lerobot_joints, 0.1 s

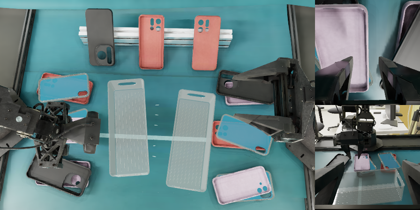R joints -1 -54 69 -1 -15 1, 9 -175 293, 3 100 1, 100 -3 0, 69. L joints -12 -12 46 0 57 -12, -50 226 74, 0 1 -100, -100 -1 0, 30. Camera -158 -31 790, 28 3 -96, 4 -100 -2
{"right_j1.pos": -0.8, "right_j2.pos": -54.2, "right_j3.pos": 68.5, "right_j4.pos": -1.1, "right_j5.pos": -14.7, "right_j6.pos": 1.4, "right_grip.pos": 99, "left_j1.pos": -11.6, "left_j2.pos": -12.3, "left_j3.pos": 45.5, "left_j4.pos": -0.2, "left_j5.pos": 57.2, "left_j6.pos": -12.5, "left_grip.pos": 43}

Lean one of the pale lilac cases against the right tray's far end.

{"right_j1.pos": -0.8, "right_j2.pos": -54.2, "right_j3.pos": 68.5, "right_j4.pos": -1.1, "right_j5.pos": -14.7, "right_j6.pos": 1.4, "right_grip.pos": 99, "left_j1.pos": -11.7, "left_j2.pos": -11.8, "left_j3.pos": 45.9, "left_j4.pos": 0.1, "left_j5.pos": 55.9, "left_j6.pos": -12.8, "left_grip.pos": 42}
